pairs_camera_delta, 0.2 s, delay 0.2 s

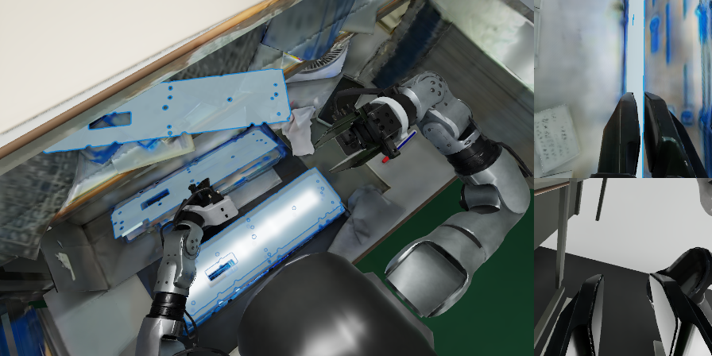R 80 -28 378, -82 51 -26, 54 84 -3, 31. L -136 12 686, 15 -67 73, 32 73 61, 5. Camera 718, 0 -33 -94

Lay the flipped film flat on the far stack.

R: position x=+0 y=+0 z=+0 rotation rx=+0.1 ry=-0.1 rz=+0.0 grip=+1 | L: position x=+6 y=-3 z=-2 rotation rx=+0.7 ry=+0.3 rz=+0.8 grip=+12
